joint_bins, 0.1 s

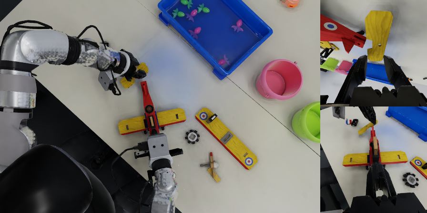R joints -1 -33 20 -44 14 51 21, 208 -38 78, 48 66 -58, 80 -60 -2, 0. L joints -102 57 -133 0 48 -5 -2, 322 118 61, 36 -34 -87, 28 93 -24, 35. Camera 192 -68 905, 10 8 -99, 65 -76 0

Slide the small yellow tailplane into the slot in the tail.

128 128 128 128 128 128 128 0 128 119 136 142 134 107 128 0
